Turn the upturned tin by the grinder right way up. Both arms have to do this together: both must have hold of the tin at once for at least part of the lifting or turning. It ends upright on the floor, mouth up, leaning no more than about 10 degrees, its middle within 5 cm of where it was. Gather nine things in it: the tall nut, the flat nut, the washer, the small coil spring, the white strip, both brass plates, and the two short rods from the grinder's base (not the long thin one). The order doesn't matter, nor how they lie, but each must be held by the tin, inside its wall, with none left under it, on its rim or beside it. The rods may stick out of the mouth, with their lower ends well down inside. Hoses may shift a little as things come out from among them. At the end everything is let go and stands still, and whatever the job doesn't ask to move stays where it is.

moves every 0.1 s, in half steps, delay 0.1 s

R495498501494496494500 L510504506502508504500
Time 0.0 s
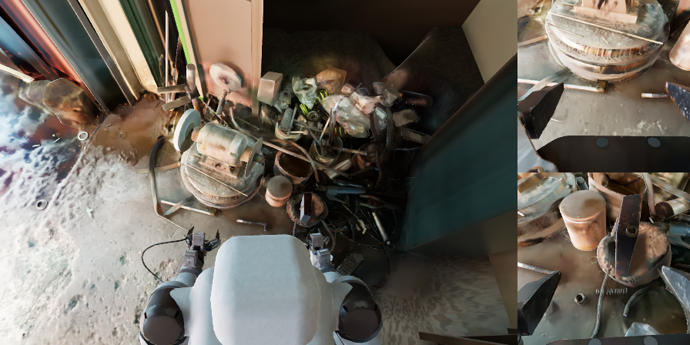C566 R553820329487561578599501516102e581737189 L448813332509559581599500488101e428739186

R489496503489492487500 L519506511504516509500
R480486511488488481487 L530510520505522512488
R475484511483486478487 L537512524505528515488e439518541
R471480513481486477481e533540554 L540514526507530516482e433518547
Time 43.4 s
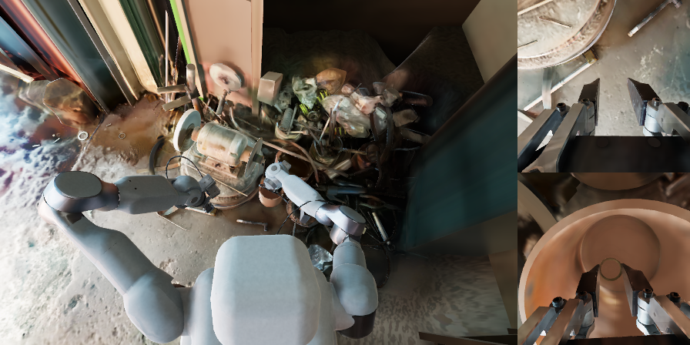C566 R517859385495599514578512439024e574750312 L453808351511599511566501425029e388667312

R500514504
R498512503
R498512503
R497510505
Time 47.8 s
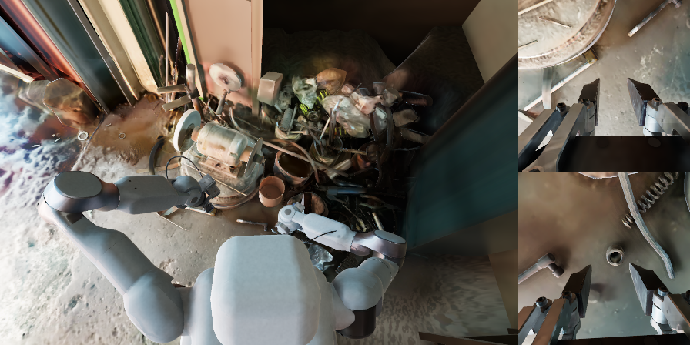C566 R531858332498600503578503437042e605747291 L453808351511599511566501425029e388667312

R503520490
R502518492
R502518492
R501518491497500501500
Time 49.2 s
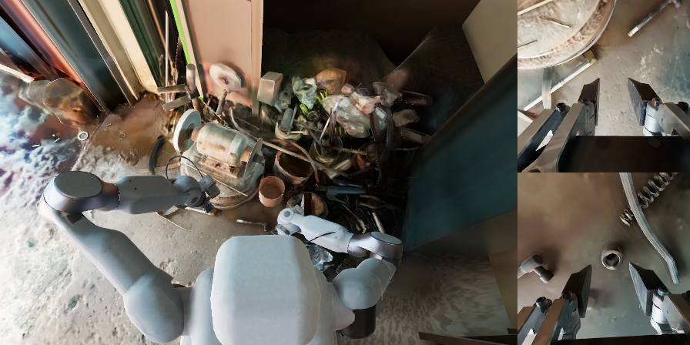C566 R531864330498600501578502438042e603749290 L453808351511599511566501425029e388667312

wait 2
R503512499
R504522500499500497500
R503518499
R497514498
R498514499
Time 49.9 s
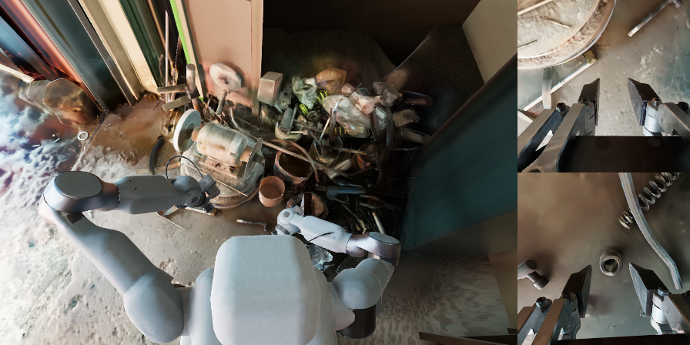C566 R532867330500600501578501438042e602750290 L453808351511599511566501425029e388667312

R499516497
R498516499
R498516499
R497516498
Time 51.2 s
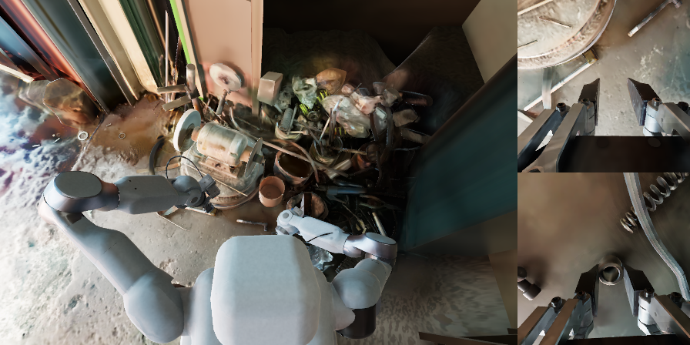C566 R532872330500600501579501438026e600751290 L453808351511599511566501425029e388667312

hold
R498488499
R498478499
R500458507503500499490
R499442518507502500490
R493420533511500502490
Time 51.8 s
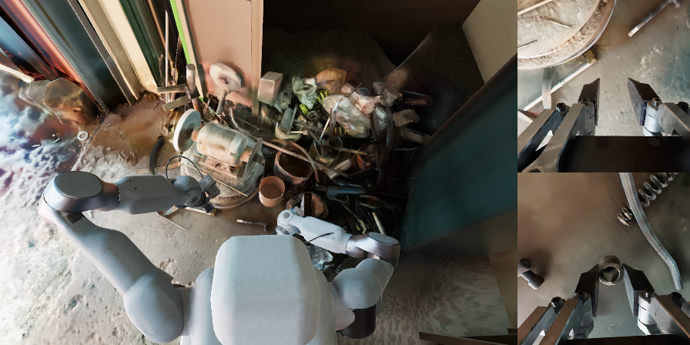C566 R531867329499600501579502438026e602750290 L453808351511599511566501425029e388667312

R491406539511500504490
R485402561513500505490e521480503
R482404571514500504490e510484511
R477414584516500505490
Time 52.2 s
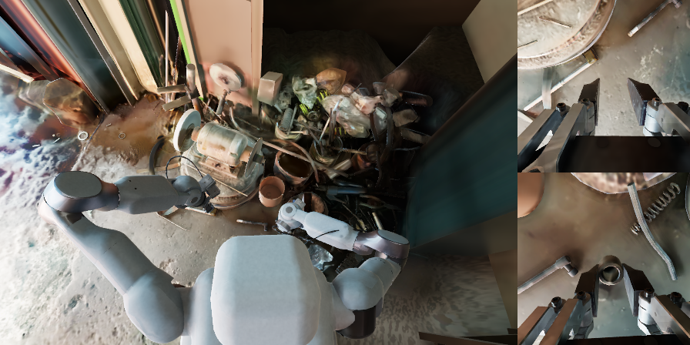C566 R529850338497600509578508438026e607746292 L453808351511599511566501425029e388667312

R480424595516500505490
R484444588512500503490
R483460578510500503490
R487470571508502502490
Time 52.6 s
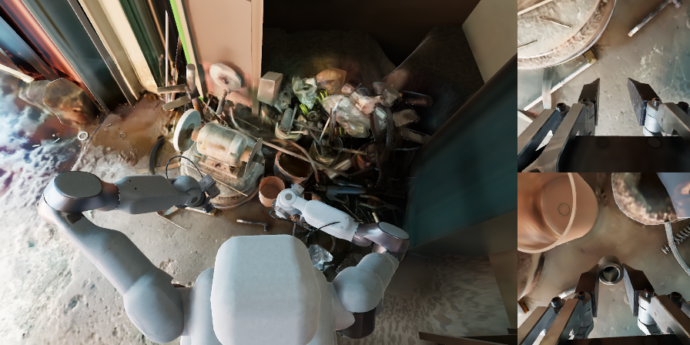C566 R525837354494598518578516440026e605743297 L453808351511599511566501425029e388667312

R495480548506502501490
R491484551506500501490
R489488563507500500490
R483484580511502502490
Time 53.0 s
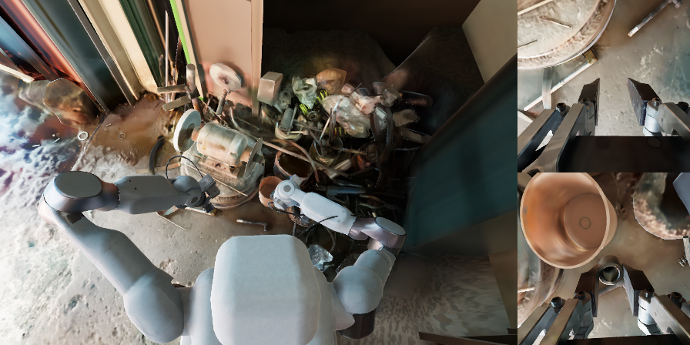C566 R522834365493597522578519441026e602743301 L453808351511599511566501425029e388667312

R493488552506502501490
R496506546504500500490
R491520559506500501490
R490520561508502502490
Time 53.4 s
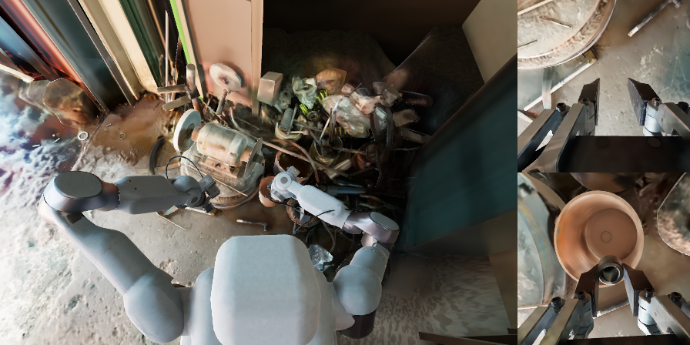C566 R519834376491596526578523442026e598743305 L453808351511599511566501425029e388667312

R498538547
R498554538504500498490
R500558532504500498490
R504562521
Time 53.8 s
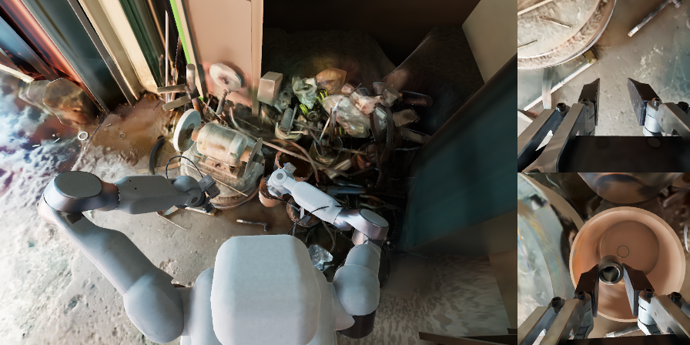C566 R517842385490595530577527443026e591746307 L453808351511599511566501425029e388667312

R507562511
R506556506
R505544507
R504526505e483514493
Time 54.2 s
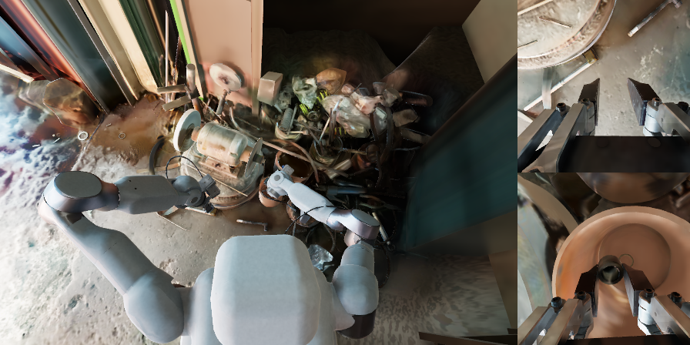C566 R516853388490595531577527443026e586748308 L453808351511599511566501425029e388667312

R505522503e486514492
R502522501
R502520504
R504518505
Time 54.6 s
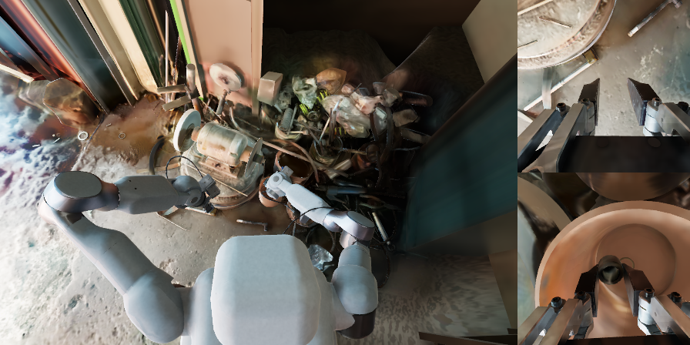C566 R516857389490595531577527442026e582751307 L453808351511599511566501425029e388667312

R502516504
R502516501
R502516501
R502512501
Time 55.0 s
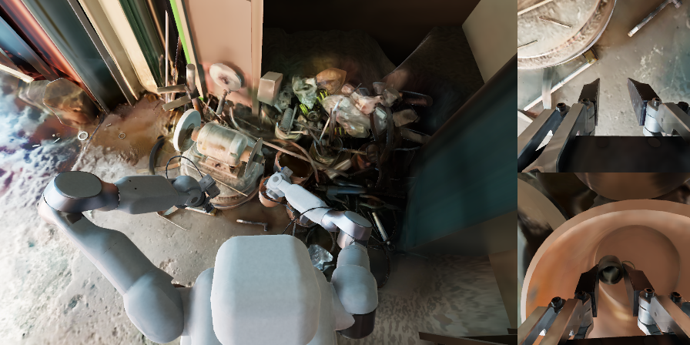C566 R516860389490595531577527442026e581751307 L453808351511599511566501425029e388667312

R504506500500500500514
R503502499500500500510
R504502500500500500507
R504500500
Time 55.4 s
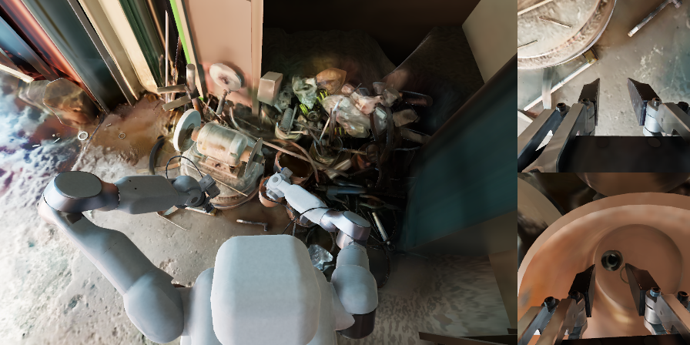C566 R516862390490595531577527443034e580752307 L453808351511599511566501425029e388667312

R504500500
R504500500
hold
hold
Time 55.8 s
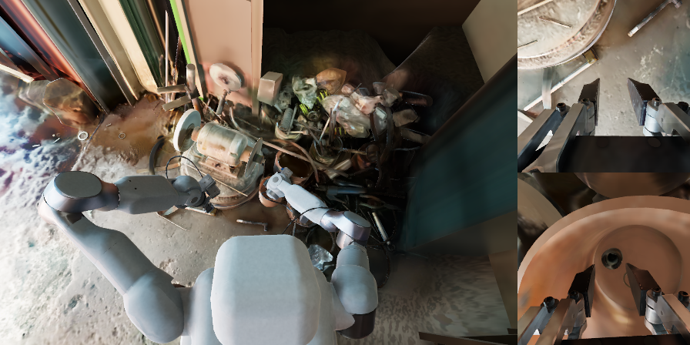C566 R516862390490595531577527442034e580751307 L453808351511599511566501425029e388667312

hold
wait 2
R500474496
R503446490
R499412490
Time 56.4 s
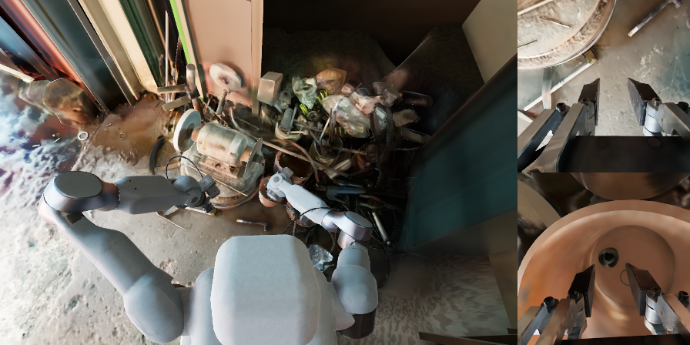C566 R518859388491595530577526442034e582751307 L453808351511599511566501425029e388667312

R494392487
R492390474501500503500
R495402458497500501500e540494479
R496436442496502500495e530502471
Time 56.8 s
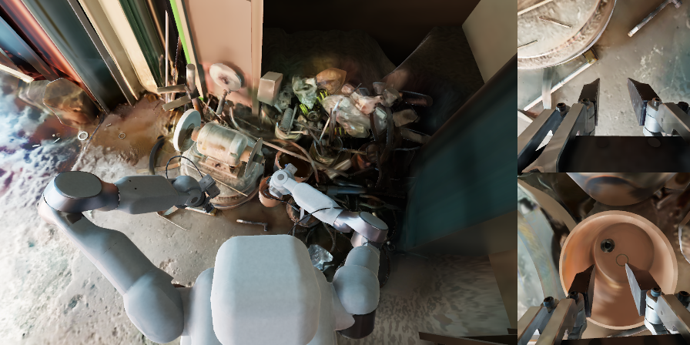C566 R520838382493596529577524441034e593747304 L453808351511599511566501425029e388667312

R495466432496502502495
R501482427495502501500
R505492429493502500500
R500498428493502500500
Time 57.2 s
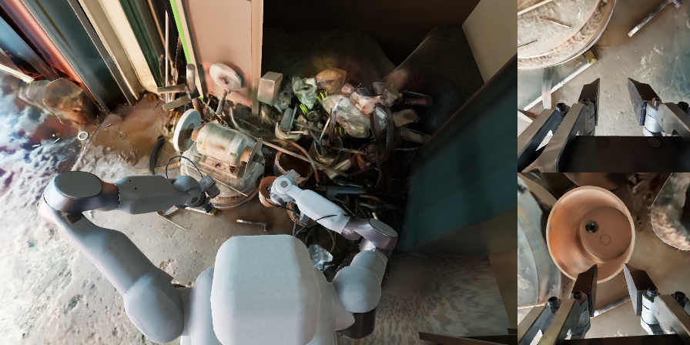C566 R520833370493596526576522439030e598747299 L453808351511599511566501425029e388667312

R504506426494502499500
R501506447
R502510445496502500500
R506512439494504499500
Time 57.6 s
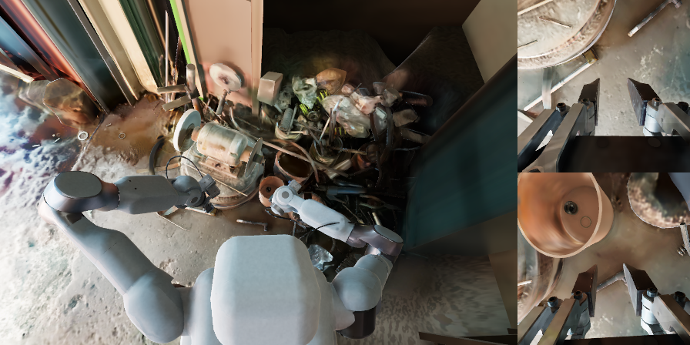C566 R521834357494597522575519437029e602748294 L453808351511599511566501425029e388667312

R508518423491502499500e522494483
R502512448e517490494
R503514451496500500500
R502518441496502500500
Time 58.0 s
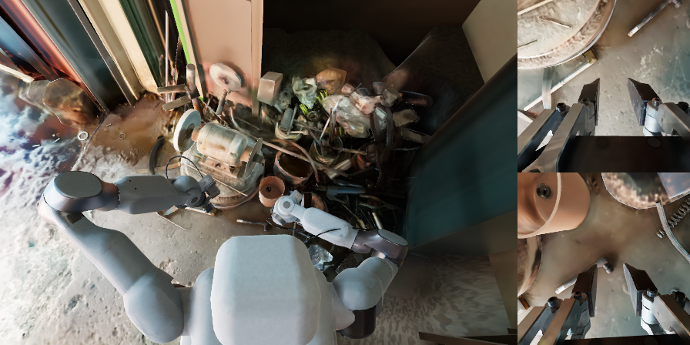C566 R523837345495598518574516435029e606747291 L453808351511599511566501425029e388667312

R506526427494504499500
R502518448
R503520451494502499500
R504526445494502499500e509498489
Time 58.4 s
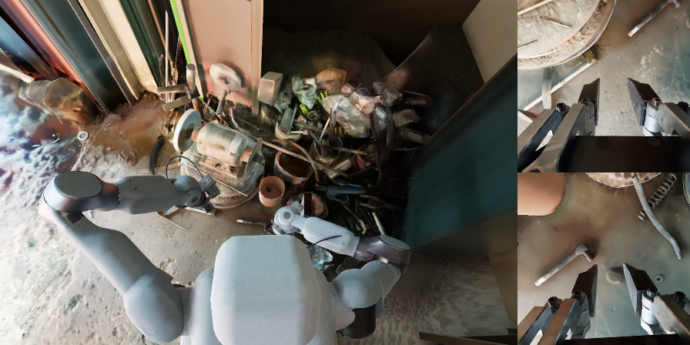C566 R524841334496599515573513433029e607748287 L453808351511599511566501425029e388667312

R506534430492502498500e511498485
R506524450
R503528455496502500500
R505538452496504500500
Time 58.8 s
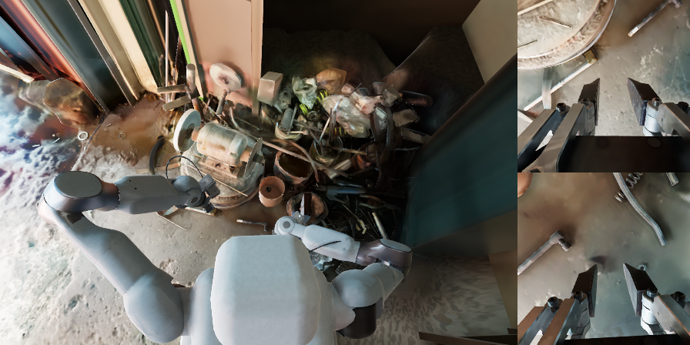C566 R525846323498599511572509431029e609748284 L453808351511599511566501425029e388667312

R507548437491504499500
R506534457494502499500
R506538466496502500500
R501544470496502500500
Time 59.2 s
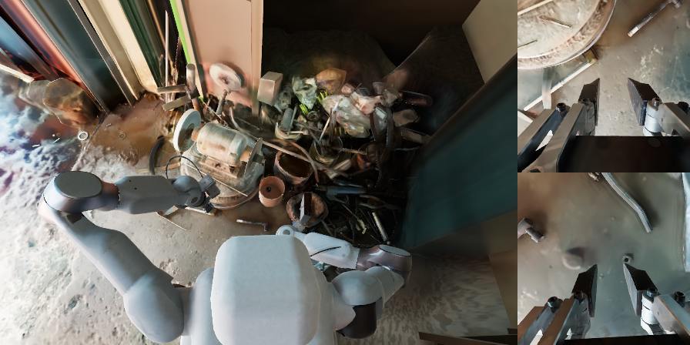C566 R527854314498600507571506430029e609750280 L453808351511599511566501425029e388667312

R505548464495502497500
R502538473496502500500
R501524482
R499520490498502499500
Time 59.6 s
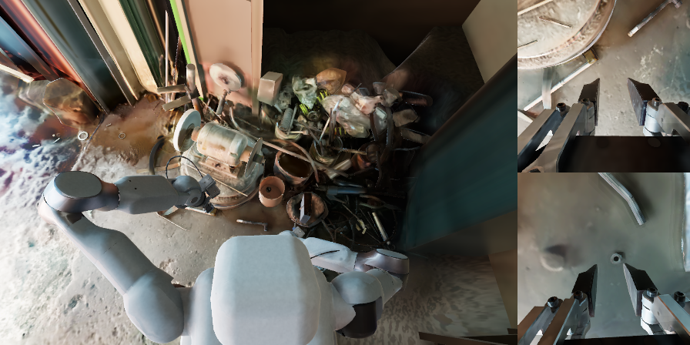C566 R528861308499600504570504429029e607752277 L453808351511599511566501425029e388667312

R495522493
R498522492498502499500
R502518492
R499516495
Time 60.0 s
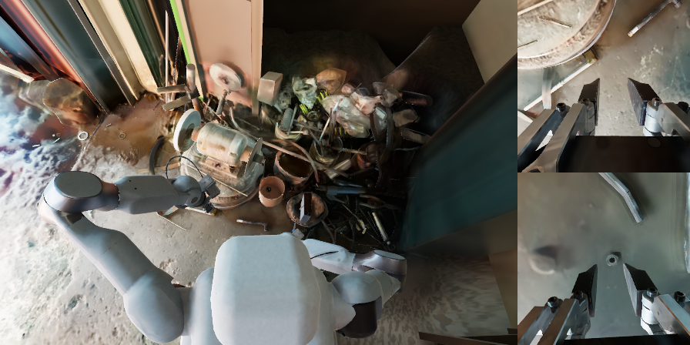C566 R528865307500600503569502428029e606753277 L453808351511599511566501425029e388667312

R498516492497500501500
R496516491
R499514495
R498508496
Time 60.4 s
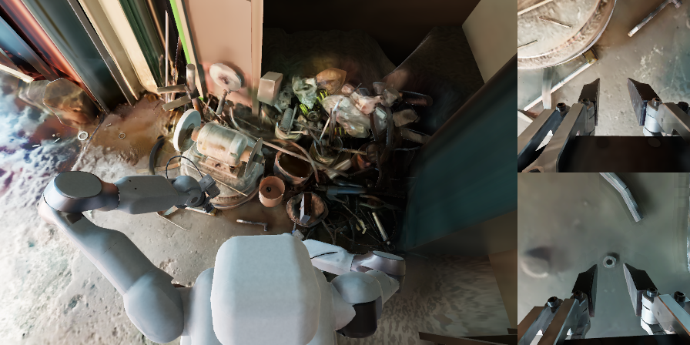C566 R528868306500600502569502428029e605754276 L453808351511599511566501425029e388667312

R497504498
R494502499
R496500500
R497500498
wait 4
R496510500
R495516501
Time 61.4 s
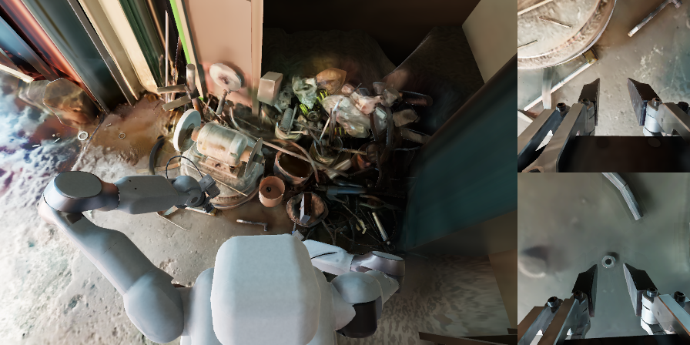C566 R527868305499600502569502428029e605754276 L453808351511599511566501425029e388667312

R498518499
R501516498
R501510498
R501510498
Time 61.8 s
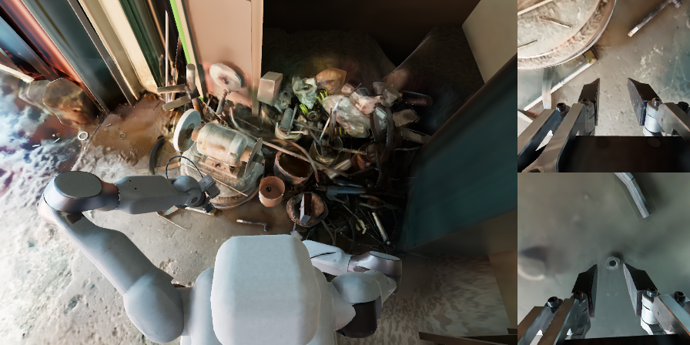C566 R527871306499600502569502428029e603755276 L453808351511599511566501425029e388667312

R501514498
R501516498
R504510498
R504506498
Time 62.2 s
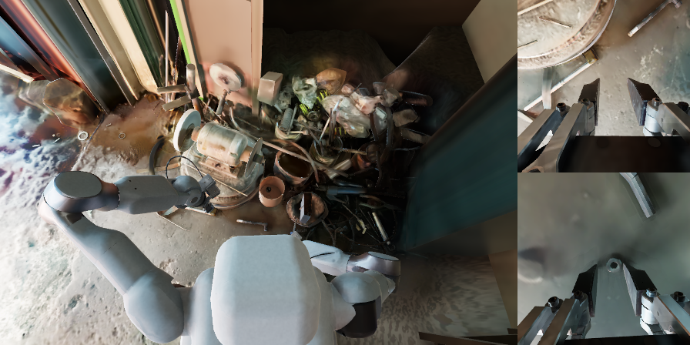C566 R526873306499600502569502428029e602756276 L453808351511599511566501425029e388667312

R504506498
R504506498
R504506498
R504506498
R504506498
R504506498
R504506498
R504506498
R504506498
R504506498
R504506498
R504506498498500499472
R504506498498500499472
R507506495497500498483
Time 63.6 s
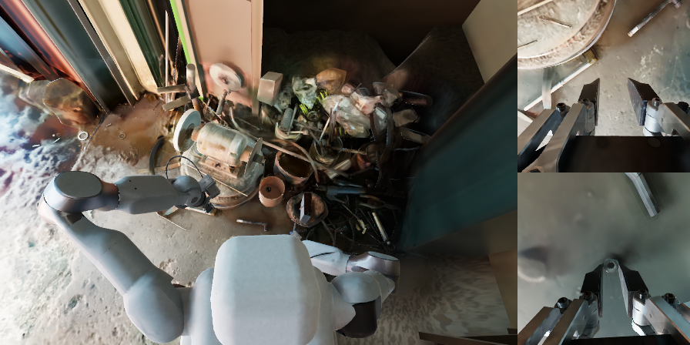C566 R526873306498600502569503428017e602756276 L453808351511599511566501425029e388667312

R509506496499500497486
R509506496499500497486
R509506496499500497486
R509506496
R509506496
R509506496
R509506496
R509506496
R509506496
R509506496
R509506496
R509506496
R509506496
R509506496
R509506496
R509506496
R509494496
R509484496
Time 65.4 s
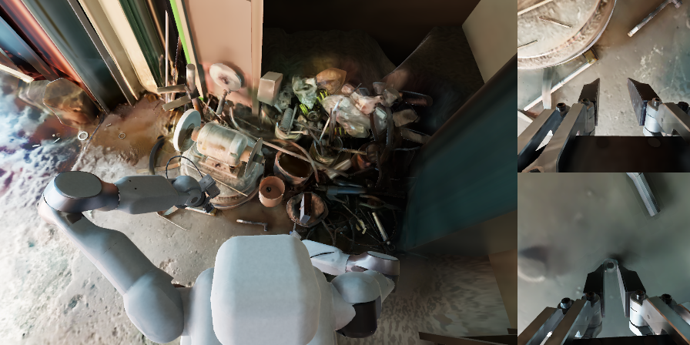C566 R526873306499600501569502428015e602756277 L453808351511599511566501425029e388667312

R505464503
R502450513
R500430532502502501490
R496418546
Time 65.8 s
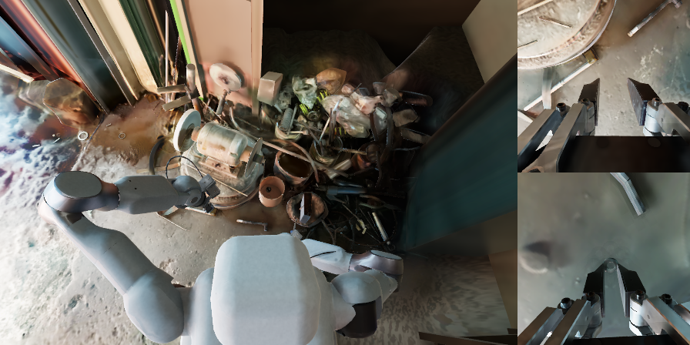C566 R527864306500600500569500428015e605754279 L453808351511599511566501425029e388667312

R492414569506502501490
R489416582e502484536
R491426594
R490434605
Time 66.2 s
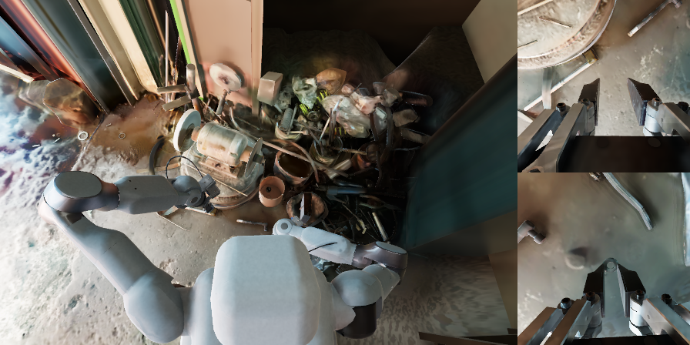C566 R525849318499600501569501427015e606750284 L453808351511599511566501425029e388667312

R490452596504502500490
R496466583
R495472571e489478551
R499480550e497474545
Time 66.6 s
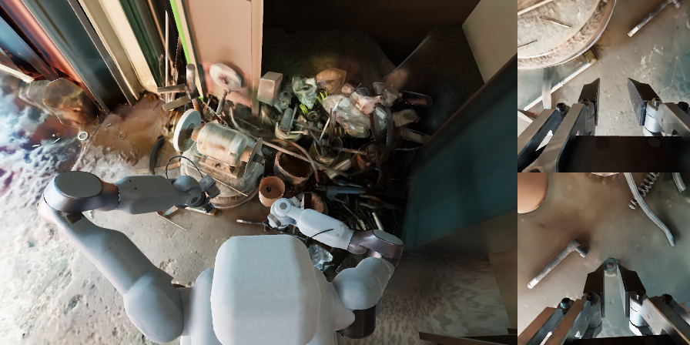C566 R523840335499600502568503427015e602749293 L453808351511599511566501425029e388667312

R502484557504502500490
R498486559
R496478579
R498484555e489474542
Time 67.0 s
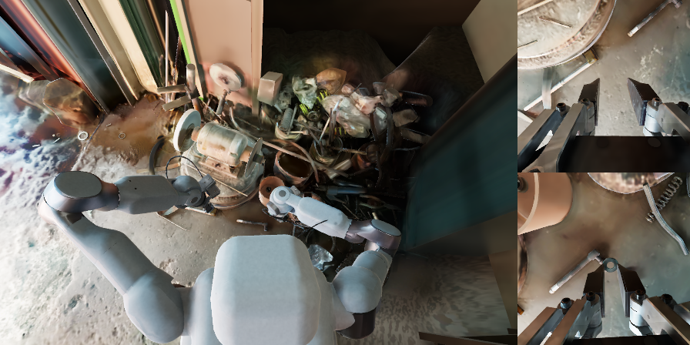C566 R521836348498600504568504427015e600744301 L453808351511599511566501425029e388667312

R499488553e489472542
R501490566
R498486580503502499490
R502490552
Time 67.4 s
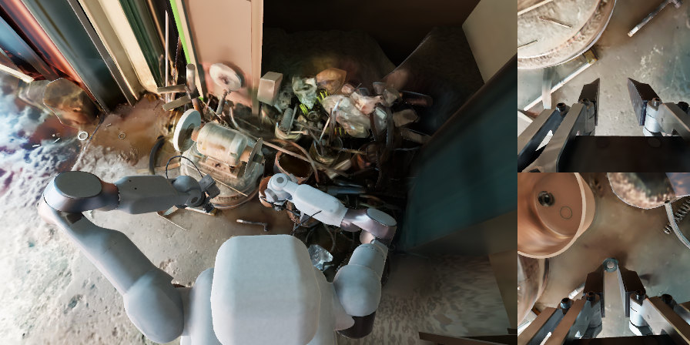C566 R519834359498600504568505427015e596741309 L453808351511599511566501425029e388667312

R502496552e484478532
R496500562e472478539
R497496584504502498490
R502498552
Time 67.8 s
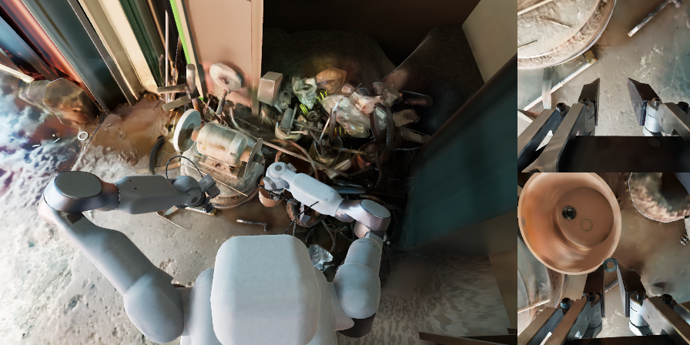C566 R518834369498600504568505427015e591739314 L453808351511599511566501425029e388667312

R501514547
R500530556
R499528553503502499490
R507542536
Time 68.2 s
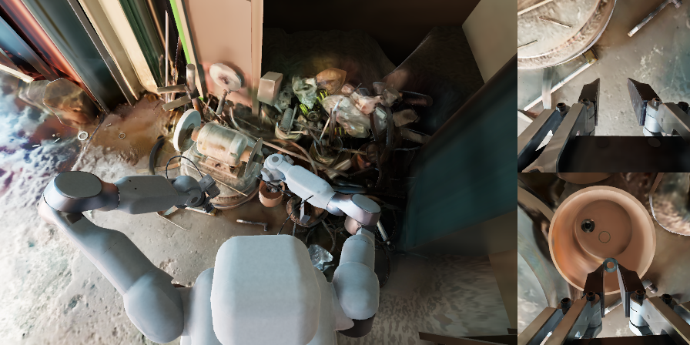C566 R517837379498600505567505426015e584739318 L453808351511599511566501425029e388667312

R505560526
R506566517
R510568506
R511562502
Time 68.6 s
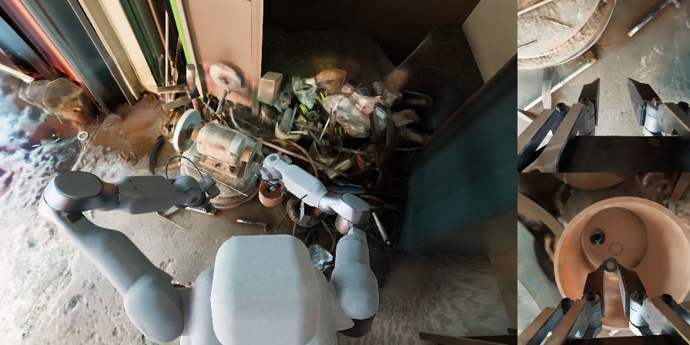C566 R516848384498600507567507426015e577741319 L453808351511599511566501425029e388667312

R509556496
R507544500
R507528500
R507522500
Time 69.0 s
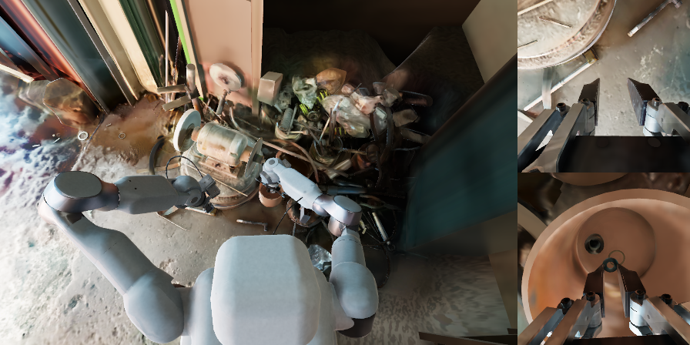C566 R517858384498600506567506426015e572744319 L453808351511599511566501425029e388667313

R506522501
R504522498
R505520499
R505518499
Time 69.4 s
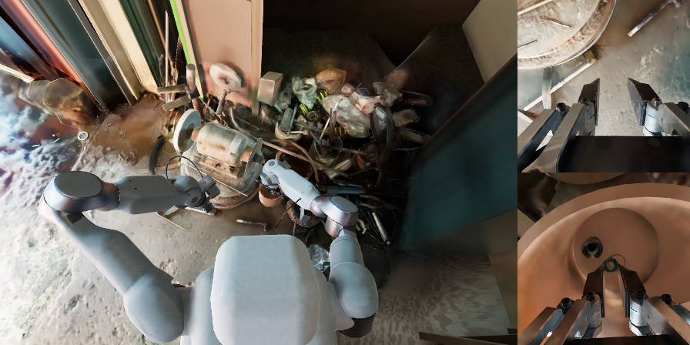C566 R517862384498600506567506426015e569745318 L453808351511599511566501425029e388667313

R503516499
R503518499
R503514499
R505508499500502500514
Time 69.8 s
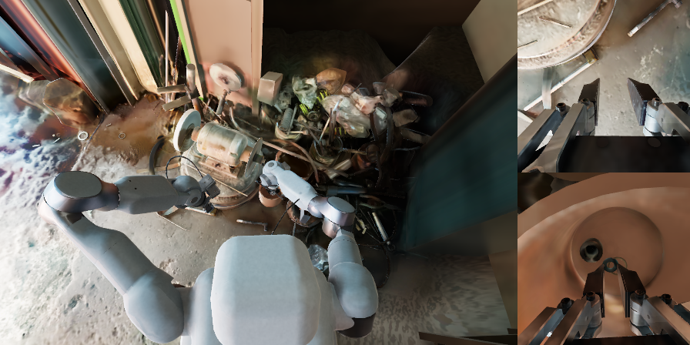C566 R517865384498600506567506426015e567745318 L453808351511599511566501425029e388667313

R505504499500502500509
R504502500500500500507
R506500501
R506500501
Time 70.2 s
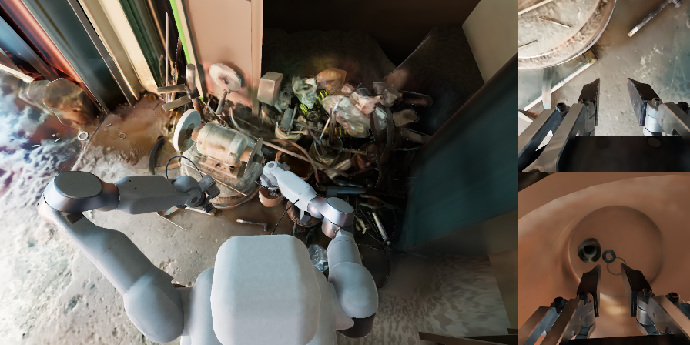C566 R517865384498600506567506426023e567746318 L453808351511599511566501425029e388667313

R503500502
hold
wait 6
R500472500
R501444498
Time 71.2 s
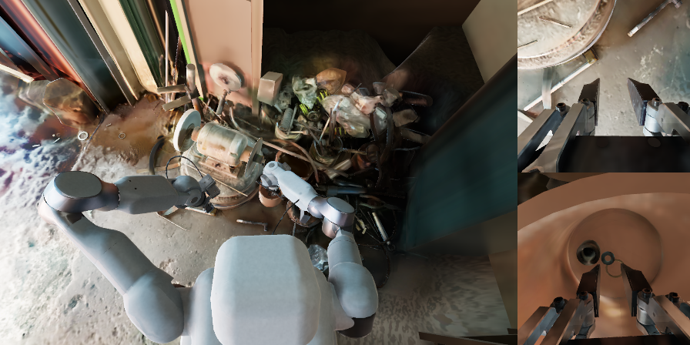C566 R517865384498600506567506426023e568745318 L453808351511599511566501425029e388667313

R501410503
R495392504
R494380503502494501500
R496376500503490502500
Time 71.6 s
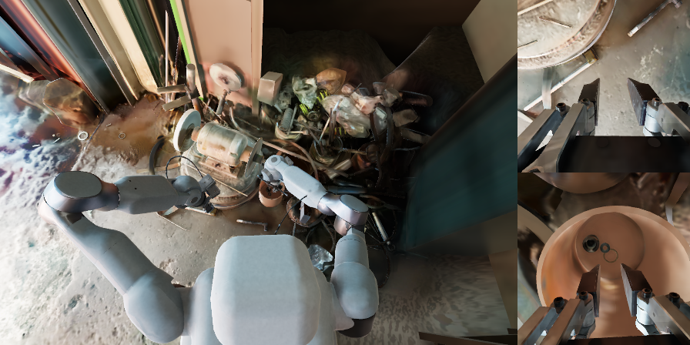C566 R519848383499600506567505426023e578741319 L453808351511599511566501425029e388667313

R506378497504484500500e558468499
R516382493505478499500e559464498
R533396482507472500500
R551404476507470500500
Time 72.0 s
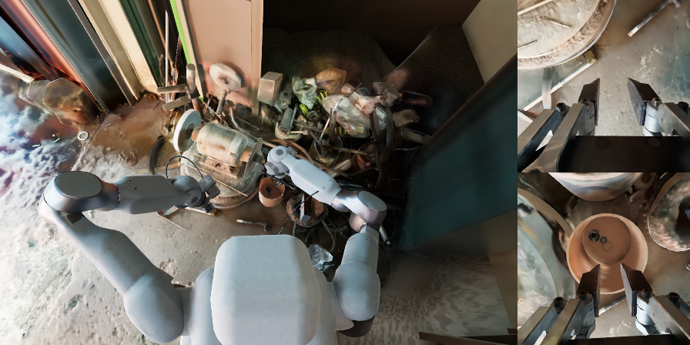C566 R522824382499600508576506435023e590734319 L453808351511599511566501425029e388667313

R562436469505474499500
R558460471504478500500
R559474470503480499500e566458469
R535486479503490499500e541464485
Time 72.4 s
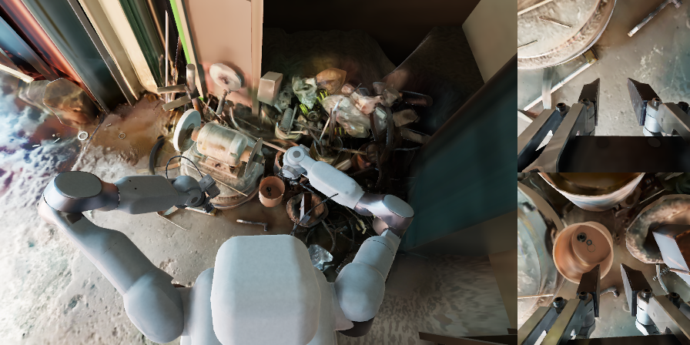C566 R535813377497599511586508450023e605726313 L453808351511599511566501425029e388667313

R539494481503488499500
R551502472503482499500
R574504469502484497500
R544506472501488498500
